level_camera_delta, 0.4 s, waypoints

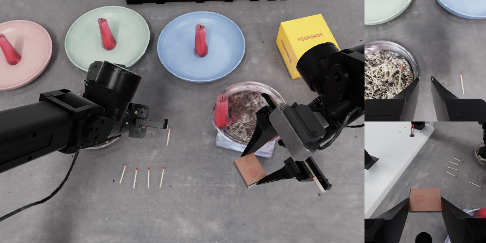R 84 581 219, -70 65 -31, -41 0 91, 48. L -139 656 353, 9 87 49, 98 0 -19, 19. Camera 705, -5 88 46, 100 6 0

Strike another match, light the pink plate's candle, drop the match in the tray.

R500500500500500500493 L544501482500495501501
